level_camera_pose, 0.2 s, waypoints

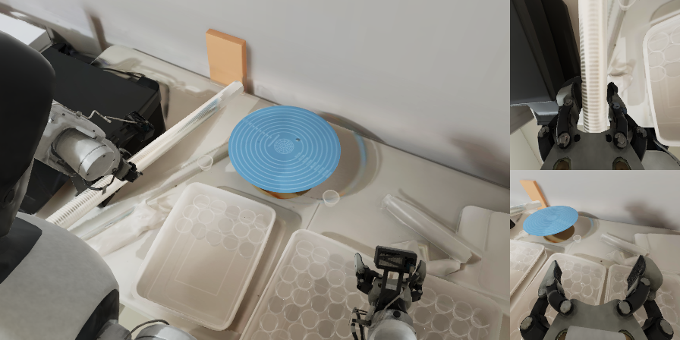R 270 890 432, 18 24 95, 98 0 -18, 120. L -308 947 700, 12 87 47, 76 23 -60, 40. Camera 1108, 0 81 59, 100 0 0
R568723358518524595598500482120 L423737425512587547576523440040

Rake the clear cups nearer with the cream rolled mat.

R568723358518525595598500482120 L424750430514584552577524441000
